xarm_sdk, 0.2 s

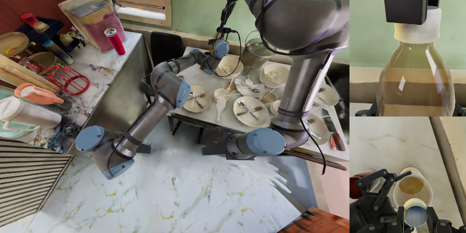R 780 -307 267, 1 -1 -100, 81 -59 1, 31. L 788 -310 155, 92 -19 -35, -21 -98 0, 76. Camera -70 3 648, 38 2 -92, 2 -100 -1
right.set_servo_cartesian([779.7, -306.9, 267.2, 179.5, 0.2, 54.0])
right.set_gripper_position(303)
left.set_servo_cartesian([788.4, -309.6, 155.1, 180.0, -69.4, -12.0])
left.set_gripper_position(738)

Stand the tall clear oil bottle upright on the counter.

right.set_servo_cartesian([778.9, -307.0, 265.3, 179.9, 0.6, 40.0])
right.set_gripper_position(170)
left.set_servo_cartesian([788.4, -309.6, 155.3, 180.1, -69.4, -12.1])
left.set_gripper_position(633)
